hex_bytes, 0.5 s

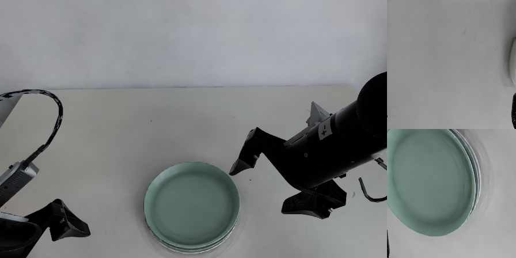R 96 349 225, -43 88 19, 80 47 -37, 93. L -210 428 167, 41 88 25, 76 -48 44, 93. Camera 509, -1 71 70, 100 1 0

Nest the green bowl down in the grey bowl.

7FF7FF7FB7FF7FE801000800800800800800800000
